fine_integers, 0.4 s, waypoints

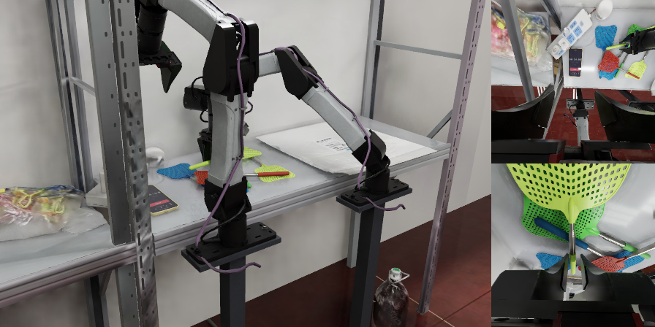R 397 44 27, -1 -1 -100, -97 -23 1, 24. L 279 281 303, 47 2 -88, 1 -100 -2, 87. Camera -787 749 580, 76 -53 -38, -57 -82 0
39704,4401,2705,24591,-19388,-8,2447,27868,28138,30313,-30295,-161,-7540,8700

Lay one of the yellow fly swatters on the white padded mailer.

39811,4409,3092,24654,-19342,12,2430,27864,28137,30315,-30295,-161,-7539,8700
